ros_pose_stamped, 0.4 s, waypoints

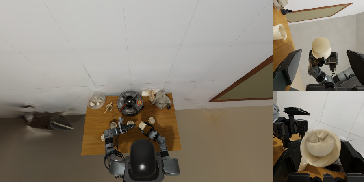R 247 -6 159, 58 79 18, 75 -61 24, 53. L 253 55 154, 27 -94 19, -19 14 97, 82. Camera 63 34 1166, 42 0 -91, -1 -100 -1
right_pose: {position: {x: 0.2470, y: -0.0061, z: 0.1585}, orientation: {x: -0.530, y: -0.357, z: -0.725, w: 0.258}}
right_gripper: {position: 0.0527}
left_pose: {position: {x: 0.2533, y: 0.0552, z: 0.1537}, orientation: {x: 0.635, y: 0.043, z: 0.164, w: 0.754}}
left_gripper: {position: 0.0818}

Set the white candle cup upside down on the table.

right_pose: {position: {x: 0.2427, y: 0.0052, z: 0.1640}, orientation: {x: -0.506, y: -0.354, z: -0.740, w: 0.268}}
right_gripper: {position: 0.0266}
left_pose: {position: {x: 0.2540, y: 0.0546, z: 0.1558}, orientation: {x: 0.632, y: 0.042, z: 0.165, w: 0.756}}
